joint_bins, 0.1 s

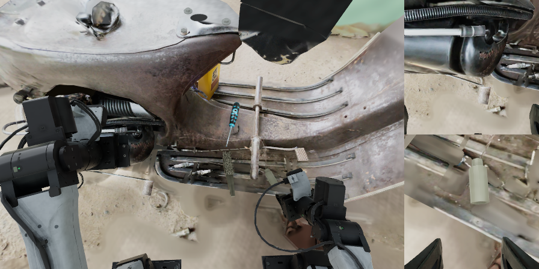R joints -7 41 23 -38 -15 -20, 208 -211 332, 56 20 -81, 30 -95 -2, 49. L joints 14 76 99 -83 6 10, 275 278 571, 50 2 -86, 3 -100 0, 98. Camera 37 52 1068, 48 -1 -88, -4 -100 -1

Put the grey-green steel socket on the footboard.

128 129 129 127 128 128 131 128 128 128 128 128 128 255
